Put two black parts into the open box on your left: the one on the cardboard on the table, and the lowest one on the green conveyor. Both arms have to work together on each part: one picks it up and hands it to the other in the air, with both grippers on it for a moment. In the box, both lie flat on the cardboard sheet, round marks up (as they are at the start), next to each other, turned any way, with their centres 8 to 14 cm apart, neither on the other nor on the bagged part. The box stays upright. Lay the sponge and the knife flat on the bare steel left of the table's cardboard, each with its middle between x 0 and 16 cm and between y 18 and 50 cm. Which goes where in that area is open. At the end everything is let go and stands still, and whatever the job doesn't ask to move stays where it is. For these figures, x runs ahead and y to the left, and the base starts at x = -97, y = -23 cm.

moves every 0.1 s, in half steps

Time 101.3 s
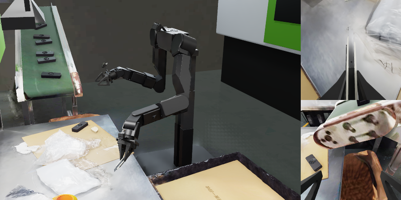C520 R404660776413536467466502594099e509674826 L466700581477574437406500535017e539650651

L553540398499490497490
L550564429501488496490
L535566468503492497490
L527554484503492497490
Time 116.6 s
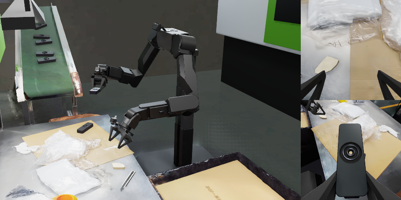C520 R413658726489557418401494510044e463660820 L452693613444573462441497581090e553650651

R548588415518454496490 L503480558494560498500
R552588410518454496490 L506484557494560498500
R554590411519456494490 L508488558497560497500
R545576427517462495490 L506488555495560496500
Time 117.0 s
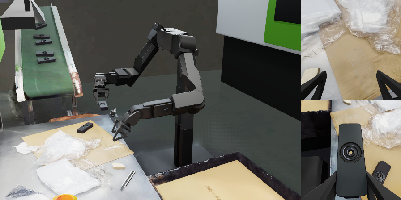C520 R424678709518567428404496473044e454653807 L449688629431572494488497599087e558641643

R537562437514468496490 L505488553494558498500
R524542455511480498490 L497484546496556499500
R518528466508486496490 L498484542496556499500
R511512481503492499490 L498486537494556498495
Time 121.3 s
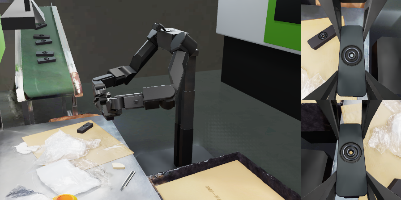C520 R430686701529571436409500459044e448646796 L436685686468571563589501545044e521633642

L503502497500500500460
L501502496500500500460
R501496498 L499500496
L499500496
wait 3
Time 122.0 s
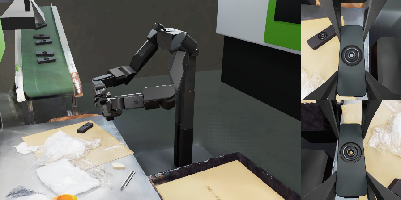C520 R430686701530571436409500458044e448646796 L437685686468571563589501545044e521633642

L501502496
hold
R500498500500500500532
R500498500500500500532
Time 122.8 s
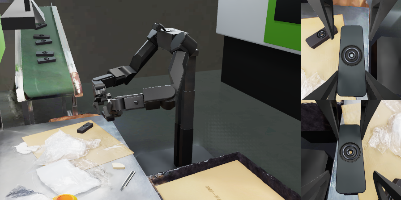C520 R430686701530571436409501458074e448646797 L437687686469571563589500545044e521634642

L496492501
R497490508 L505492487
R492480516 L511492474
R474480533499508502500 L532498445498496499490
R452482547499518502500 L551504414496492499490
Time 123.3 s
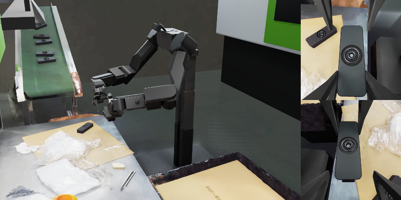C520 R427683704528571436408500461074e448647799 L440686682468570564589500545044e526633640

R441508547500538500500 L577512400496466499490
R442532539500552500500 L590518413497446497490
R456562536501554498500 L615522436499446497490
R455568533501554498500 L608514446500446500490
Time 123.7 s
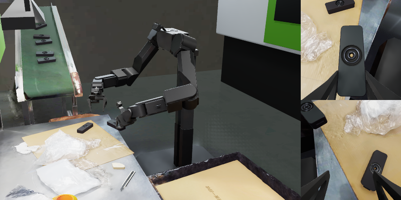C520 R413689710502572430400499497074e454653807 L456692663448572545565499576044e551630635

R450558529499552497500 L603504453499448502490
R450552527499550497500 L603504453499448502490
R465548522501540498500 L603506453499448502490
R479544512499532497500 L604508451500448500490
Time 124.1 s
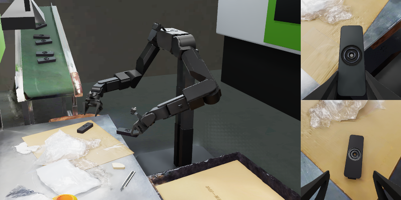C520 R401697716477571433405498530074e460658809 L476696650433572519527501596044e574623636

R491534501499522496500 L599506452502446501490e576446505
R499532504500514494500 L597506451500446500490e566454510
R503522503501508496500 L597508453498448499490
R509518503 L595510452502446501490
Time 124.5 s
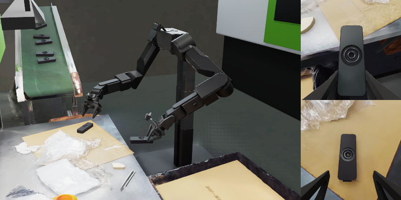C520 R398699717472570435408498538074e461659807 L496700637431572488485502599044e588616640

R513514498 L592512454504444501490
R513512498 L592516456503442503490
R513512498 L593518458503442503490
R511510500 L595518452503440503490
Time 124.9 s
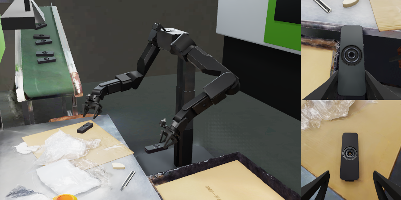C520 R399700716472571435408499538074e462660807 L513703627440571464451502587044e599617646

R504504501 L592516447501440503490
L597520445501438503490
L601522440502438501490
L608524438500436500490
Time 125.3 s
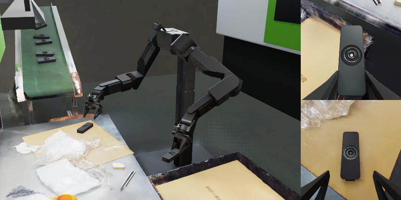C520 R400701716473571435408500538074e462660807 L533707614462571441416500554044e607625658

L609524436498438499490
L605524437500436500490
L592528437499436502490
L579528438499436504490e477566541
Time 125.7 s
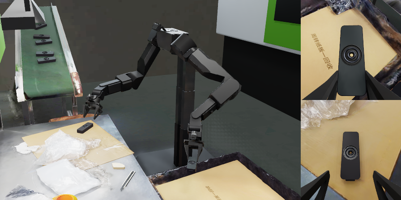C520 R400701716473571435408500538074e462660807 L552711603488571431402502519044e609632666

L571552453499444504490e465572534
L564572461499450504490
L553590474502470501490
L536596481502488501490
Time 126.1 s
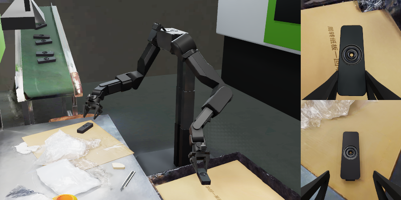C520 R400701716473571435408500538074e462660807 L563724593507569428401498489044e600645670

L530586498503494497490
L522576510506494496490
L506556513505496498490
L500540506
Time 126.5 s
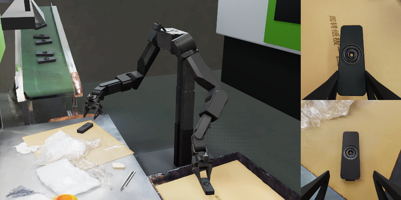C520 R400701716473571435408500538074e462660807 L567736593510570430401500486044e594649670

L496522505
L497512508
L495508509
L495508509
L495506509
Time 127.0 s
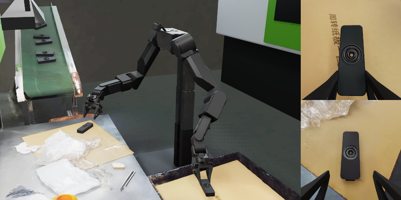C520 R400701716473571435408500538074e462660807 L568737593511570430401501485044e593650669

L493506508
L494504506
L494500500
hold
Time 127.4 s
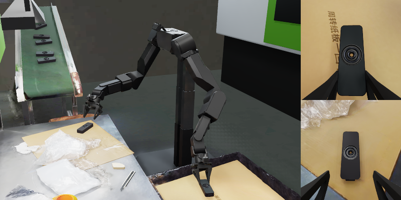C520 R400701716473571435408500538074e462660807 L567739594511571430401500485044e593650670

hold
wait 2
L500504500
L500508500
L502512501
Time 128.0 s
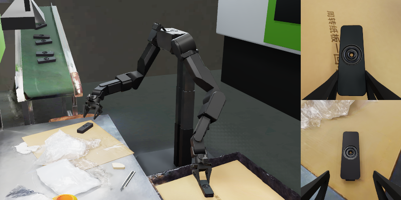C520 R400701716473571435408500538074e462660807 L566739593510571430401500486044e592651669

L501514503
L503514503
L501514503
L500500500
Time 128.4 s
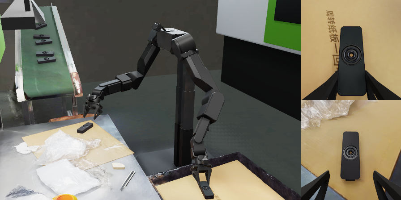C520 R400701716473571435408500538074e462660807 L566741592510570429401500486043e590651669

L500500500500500500490
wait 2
L499498502
L499496502
L500494500
L500496500
L500496500
L502496501
L502496501
L500496500
L500496500
L500496500
L502496501
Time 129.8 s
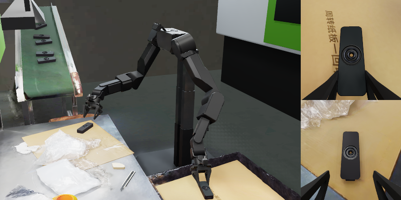C520 R400701716473571435408500538074e462660807 L566741592510570429401500486044e590651669

L504496501
L504498499
hold
hold
hold
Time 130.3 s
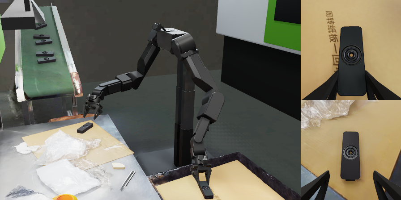C520 R400701716473571435408500538074e462660807 L566741592510570429401500486044e590651669

R498510493 L503498499500500500524
R498520489 L501498498500500500524
R501538485 L503498499500500500522
R498540482503502499500 L501496498500500500505
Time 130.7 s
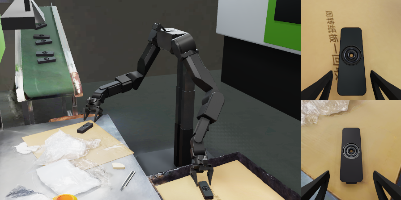C520 R400707715472571435408501540074e462660805 L566741592510570429401500486065e590651669

R499538485
R502534488
R501530498
R497526501
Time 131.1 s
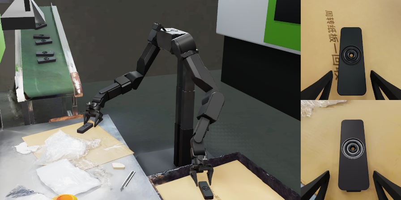C520 R400713714473572436409501540074e461659802 L566741592510570429401500486065e590651669

R499512497501498503484 L502484501
R503508499502498501484 L502470501
R507508498503498499491 L494438500
R507504498 L488410492
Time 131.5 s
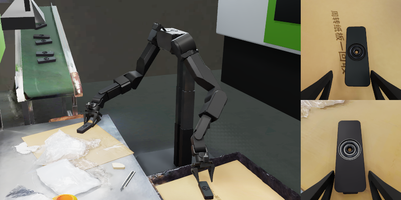C520 R399714714471571435409500541057e460658801 L569736596512571431401503485065e595649670

R507506498501498498460 L479396482494504504500
R509506499501498498460 L476398477494504506500
R506506500503498499460 L472422482495504507500
R504504499502498501460 L481444487494504504500
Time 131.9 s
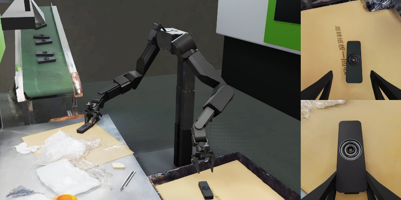C520 R399714713471571435409500541044e460658801 L568722594511571430401502486065e602643670

R504502499500498500460 L486468491
L490480492
L493486491
L493486491
L493488491
L493488491
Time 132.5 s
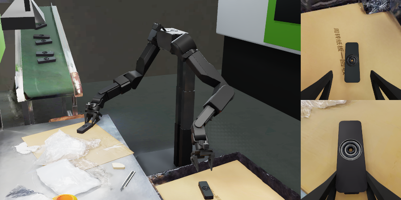C520 R399714713472571435408500540044e460658801 L566720594510570429401501487065e603642670

L494488492
L494490494
L497494497
hold
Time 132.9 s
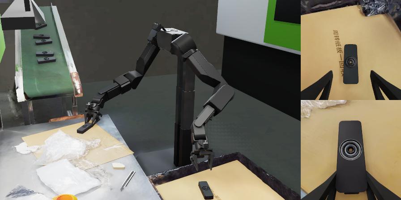C520 R399714713472571435408500540044e460658801 L566719593509569429401500487065e604641670

hold
R499486502 L494488506500508500500
R499470502 L485478512500514500500
R511438493499498502490 L474458527501530498500
R519412488495496502490 L455442537500544500500
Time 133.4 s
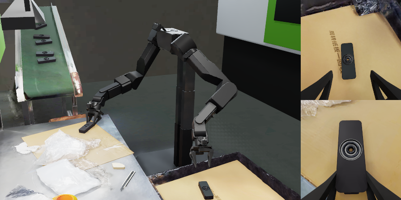C520 R402712713475574438408500538044e461659802 L564715595504570429400500495065e607638670

R526402479492472506490 L439428549499558497500
R531406479492452506490 L426426555501562498500
R534428487498448506490 L414432559500566500500
R536426476497446508490 L413440563500566500500
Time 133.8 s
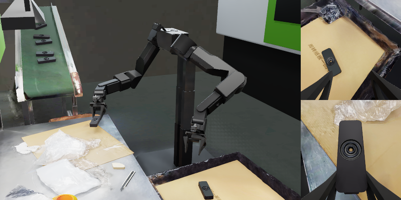C520 R416698708500572431400503503044e458656804 L549700605471569434408500540065e615620664

R547432470495446507490 L416452566501564498500
R548442470496448505490 L414458565501564498500e492442461
R540454476499458504490 L406468563501564498505e480456455
R529458476499466504490 L407472561501562498505
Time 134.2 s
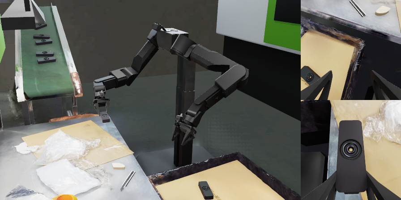C520 R426691705523572435405502468044e451650800 L530691617445569453435500576068e613609656

R524462474497476501490 L403480559501562496500
R515466476496484501490 L402486561499562496500
R503476484497492503490 L399490560499562497500
R495482490 L392484556500562500500
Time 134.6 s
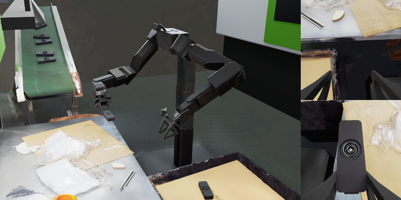C520 R430688702530572437409502458044e448647797 L513688629433570478469500595069e603603644

R493480491 L393484545498562499500
R493480489 L400490539496560499500
R493480489 L402492533496558499500e423524465
R493480491 L402492533496556501500
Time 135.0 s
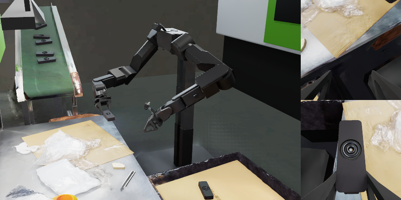C520 R430688702530572437409502458044e448647797 L489684643431571516522499597069e584604634

R494482492 L396490530496554501500
R498488493 L393492535499552502500
R499490496e492490504 L388496541503552503505
R499492497e492490504 L388498541502552501505
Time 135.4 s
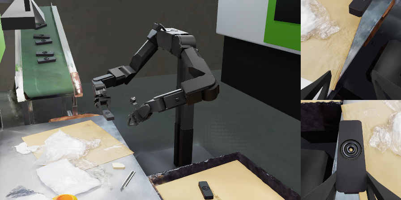C520 R430686700530571436409501459044e448646797 L471680653445571543562500579071e566617632

R499496504 L383496538499552502500
R496500505 L382494541502554501500
R496502505 L389498550503550499500
R498502506 L395498559503544499500
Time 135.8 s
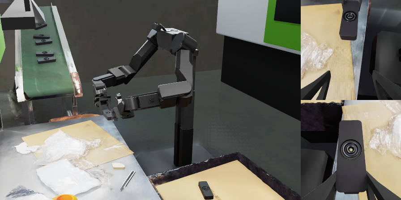C520 R430686700530571436409500458044e447645796 L454678661463572559586501551073e540625633

R496502505 L422502566503524499500
R499502504 L432500567e427492515
L466506554e460486505
L482504540499506497500
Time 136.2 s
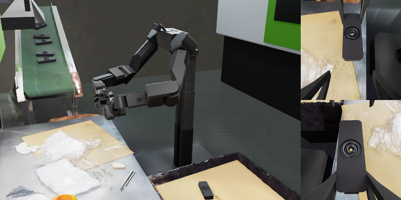C520 R430686701529571436409500458044e447645797 L442680672471572563590499543073e525626636

L485494526
L486494523
L488494521
L489494519
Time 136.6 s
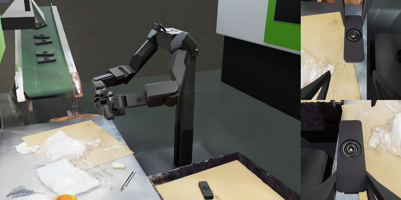C520 R430686701529571436409500458044e447645797 L442679673470571563590499543073e525626636

L489494519
L489494519
L490494516
L495496507
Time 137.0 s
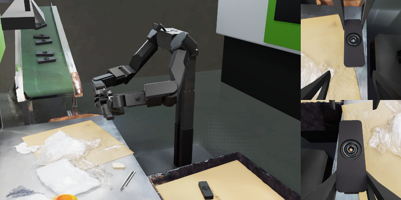C520 R430686701529571436409500458044e447645797 L440679675471571564591500542073e523626637

hold
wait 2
L495508513
L494516523500498500500
L493528540
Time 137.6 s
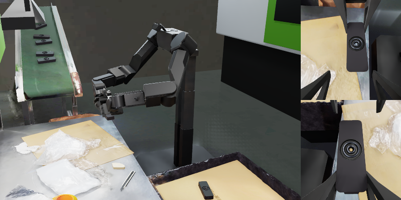C520 R430686701529571436409500458044e447645797 L438679676469571564590501543073e522627637

L498540544501498498500
L503546541501498496496
L507538536
L507524517499500496485
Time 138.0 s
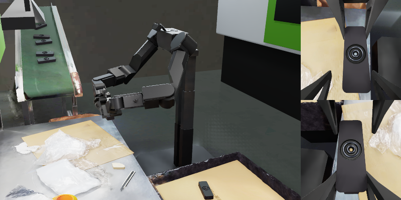C520 R430686701529571436409500458044e447645797 L436684683468570564590501544069e520631641

L511516506499500497487
L513514500501498498493
L511514498
L512514496
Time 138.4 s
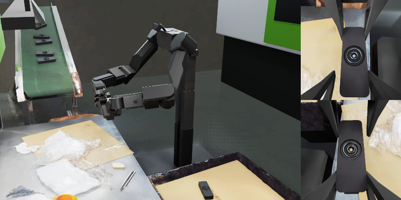C520 R430686701529571436409500459044e447645797 L436685685468570564590501544056e520632641

L510512495
L510510495499500497460
L506504496499500497460
L502500494500498500460
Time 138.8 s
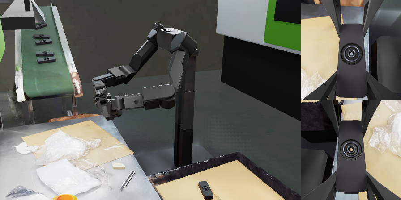C520 R430686701529571436409500459044e447645797 L437686685469571563590500544043e521632641

L499498496500498500460
L503500499501500498460
hold
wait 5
R500498500498500499532
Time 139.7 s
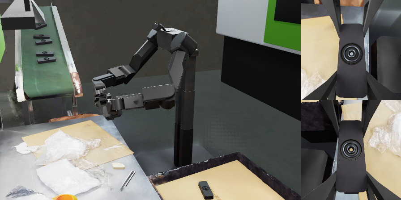C520 R430686701529571436409500458045e447645797 L437686685469571563590500544043e521633641

R500496500498500499532
R498496499500500500529
R497498501500500500509
hold
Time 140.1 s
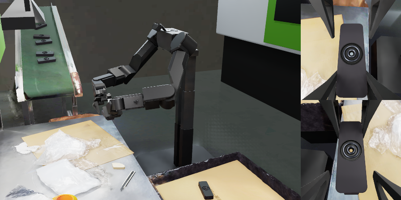C520 R430686701530571436409500458074e447645797 L437686685469571563590500544043e521632641

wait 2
R494488511 L507498486
R491476520 L514498473
R479452543 L534504440498496499490
R470430557 L550508410494490500490
